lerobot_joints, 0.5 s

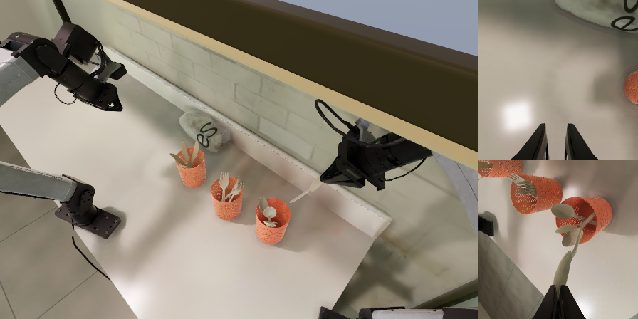R joints 26 79 93 -87 -32 23, 191 -208 301, 0 58 -81, 14 -81 -58, 4. L joints -3 62 76 -74 0 0, 239 389 267, 49 -2 -87, -5 -100 0, 15. Camera -171 -170 713, 61 26 -75, 39 -92 0
{"right_j1.pos": 26.0, "right_j2.pos": 78.8, "right_j3.pos": 93.4, "right_j4.pos": -87.1, "right_j5.pos": -31.6, "right_j6.pos": 23.0, "right_grip.pos": 4, "left_j1.pos": -3.0, "left_j2.pos": 62.2, "left_j3.pos": 75.7, "left_j4.pos": -74.2, "left_j5.pos": 0.0, "left_j6.pos": 0.3, "left_grip.pos": 15}

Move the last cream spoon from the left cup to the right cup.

{"right_j1.pos": 24.7, "right_j2.pos": 75.9, "right_j3.pos": 90.8, "right_j4.pos": -87.5, "right_j5.pos": -32.0, "right_j6.pos": 19.5, "right_grip.pos": 0, "left_j1.pos": -3.0, "left_j2.pos": 62.2, "left_j3.pos": 75.7, "left_j4.pos": -74.2, "left_j5.pos": 0.0, "left_j6.pos": 0.3, "left_grip.pos": 16}
